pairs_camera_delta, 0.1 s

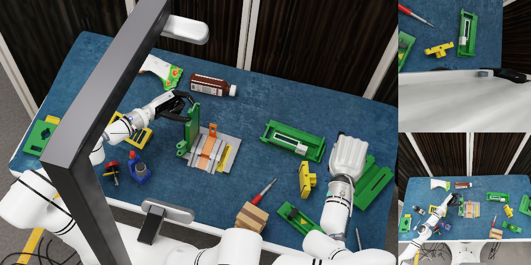R 363 53 1376, -14 -3 99, 28 -96 1, 39, tips -14 73 141, -26 128 140, -27 81 80, -45 84 77, -63 89 72. L -24 -61 1544, 94 30 -19, 35 -81 47, 36, tips 11 75 141, 25 127 140, 30 85 81, 49 88 78, 67 93 74. Camera 1502, 0 -50 -87

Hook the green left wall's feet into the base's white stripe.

R: position x=+0 y=+0 z=+0 grip=+5 thumb thumb_x=+0 thumb_y=+1 thumb_z=+0 index index_x=+0 index_y=-1 index_z=+0 | L: grip=-19 thumb thumb_x=+0 thumb_y=+0 thumb_z=+0 index index_x=+0 index_y=-1 index_z=+0
